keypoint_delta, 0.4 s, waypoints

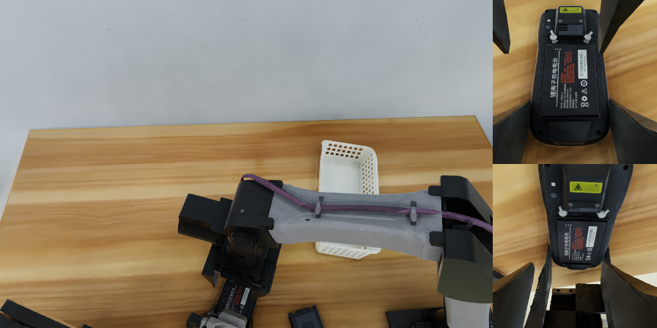R 7 658 147, -3 100 -2, 96 3 -29, 67. L 3 707 101, 32 30 90, 94 -1 -33, 72. Camera 725, 4 85 53, 100 -4 0

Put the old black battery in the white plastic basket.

R499515493513504498504498500 L496503501457502515535500486
